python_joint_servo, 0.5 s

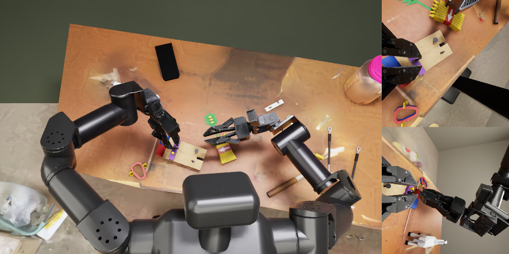R joints -24 -41 43 -89 -30 -7 68, 362 -19 169, -17 95 -26, 98 17 -1, 18. L joints -79 46 -100 -91 13 -13 -73, 351 114 117, -38 -28 -88, -60 80 0, 18. Camera 13 58 1315, 32 -1 -95, -1 -100 1
right.servo_j([-0.423, -0.707, 0.742, -1.545, -0.525, -0.117, 1.192])
right.gripper.move(0.018)
left.servo_j([-1.378, 0.802, -1.751, -1.593, 0.228, -0.228, -1.272])
left.gripper.move(0.018)

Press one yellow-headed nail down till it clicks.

right.gripper.move(0.019)
left.servo_j([-1.433, 0.700, -1.783, -1.574, 0.054, -0.384, -1.323])
left.gripper.move(0.019)
